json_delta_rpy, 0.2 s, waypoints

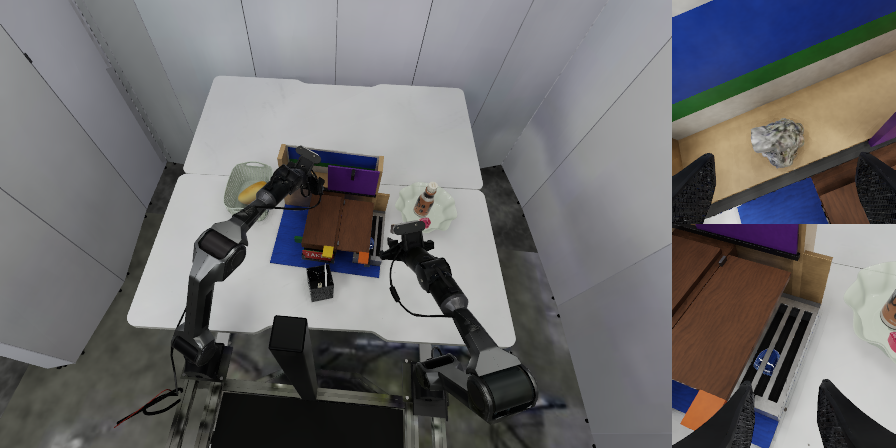R 318 -192 231, 72 25 -65, 33 -94 0, 32. L 540 87 194, 65 -14 -75, -39 -91 -16, 77. Camera -158 -44 1065, 52 3 -85, 9 -100 3

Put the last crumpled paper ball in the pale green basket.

{"right": {"position": {"x": 0.0, "y": 0.0, "z": -0.1}, "grip": 0.33}, "left": {"position": {"x": 21.3, "y": -0.5, "z": -22.1}, "rotation": {"roll": 0.0, "pitch": 0.2, "yaw": 0.2}, "grip": 0.80}}
